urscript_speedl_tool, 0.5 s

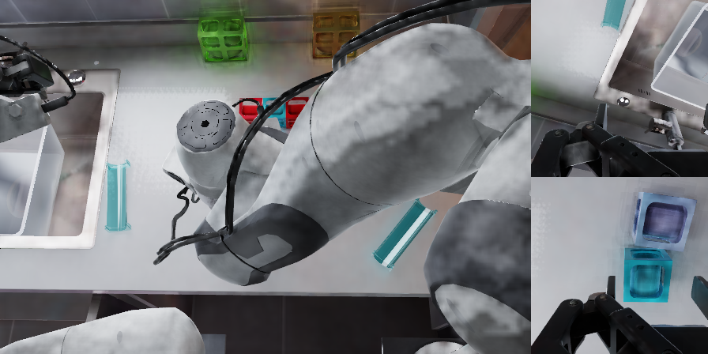R -103 850 271, 0 100 0, 26 0 -96, 71. L -391 598 360, -11 96 27, -93 0 -37, 88. Camera 912, -6 92 38, 100 7 0

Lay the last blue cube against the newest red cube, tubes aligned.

speedl(in_tool([0.001, 0.000, 0.003, 0.00, 0.00, 0.01]), a=5) # right
rq_move(52) # right
speedl(in_tool([0.000, 0.000, 0.000, 0.00, 0.00, 0.00]), a=5) # left
rq_move(0) # left
